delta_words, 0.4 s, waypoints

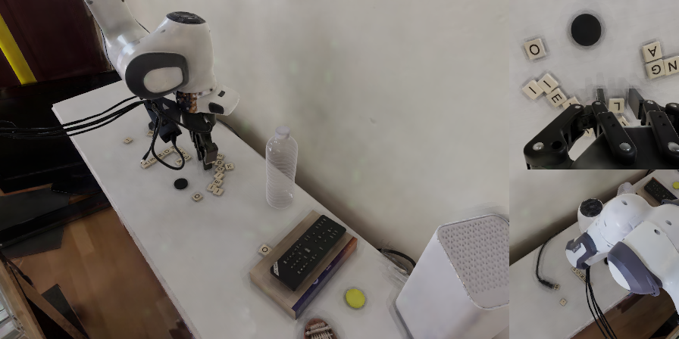R -138 559 601, -3 100 -1, -47 0 88, 36. Camera 575, -2 70 71, 100 3 0

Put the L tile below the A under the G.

R right 3 down 2 away 2 tipaway 1 tipright 1 close 1
